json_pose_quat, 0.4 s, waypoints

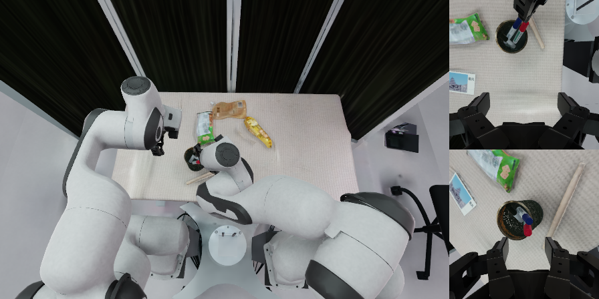R 302 122 201, 26 30 -92, -63 -67 -40, 47. L 323 260 313, -1 1 -100, -100 0 1, 85. Camera -26 21 1139, 38 2 -93, 8 -100 1
{"right": {"position": [0.302, 0.122, 0.201], "rotation": [0.191, -0.911, 0.359, -0.065], "gripper": 0.047}, "left": {"position": [0.323, 0.260, 0.313], "rotation": [0.001, -0.707, 0.708, 0.009], "gripper": 0.085}}

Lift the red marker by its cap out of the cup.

{"right": {"position": [0.319, 0.140, 0.132], "rotation": [0.208, -0.907, 0.360, -0.067]}}
